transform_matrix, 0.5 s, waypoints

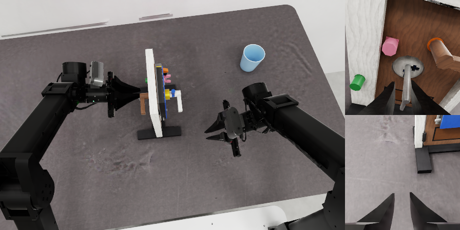R 316 -139 82, -1 77 -63, 99 -6 -9, 18. L 466 67 134, -2 -98 -22, -97 -3 23, 20. Camera 149 -6 747, 35 -4 -94, -14 -99 -1
right matrix: 0.110 0.994 -0.012 0.316 0.629 -0.061 0.775 -0.139 0.769 -0.093 -0.632 0.082; gripper: 0.018
left matrix: 0.230 -0.973 -0.021 0.466 -0.217 -0.030 -0.976 0.067 0.949 0.229 -0.218 0.134; gripper: 0.020

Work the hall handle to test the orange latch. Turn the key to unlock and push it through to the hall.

right matrix: 0.617 0.741 0.265 0.388 0.163 -0.450 0.878 -0.114 0.770 -0.499 -0.399 0.087; gripper: 0.028
left matrix: 0.881 -0.473 0.005 0.481 -0.041 -0.086 -0.995 0.073 0.471 0.877 -0.095 0.151
